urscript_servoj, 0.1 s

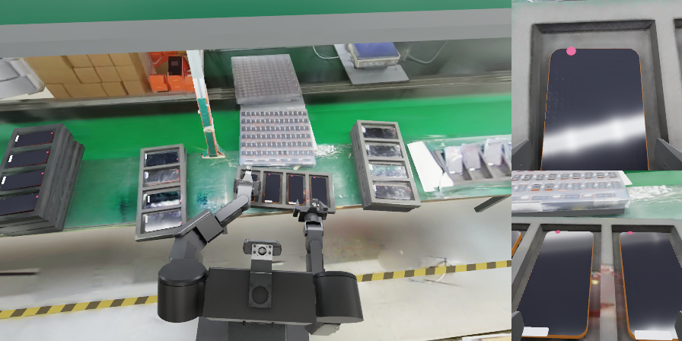R joints 4 4 0 -106 -4 -1 32, 445 -216 83, 94 1 -35, 1 -100 0, 99. L joints 37 -11 -55 81 30 46 -62, 536 68 49, 57 -2 -82, -5 -100 -1, 81. Camera -91 17 1198, 53 1 -85, 6 -100 2
servoj([0.0737, 0.0731, -0.0020, -1.8441, -0.0706, -0.0203, 0.5632]) # right
rq_move(3) # right
servoj([0.6470, -0.1937, -0.9592, 1.4058, 0.5263, 0.8007, -1.0898]) # left
rq_move(49) # left

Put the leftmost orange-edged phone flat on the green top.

rq_move(1) # right
servoj([0.6366, -0.1880, -0.9557, 1.3846, 0.5367, 0.7939, -1.0684]) # left
rq_move(46) # left
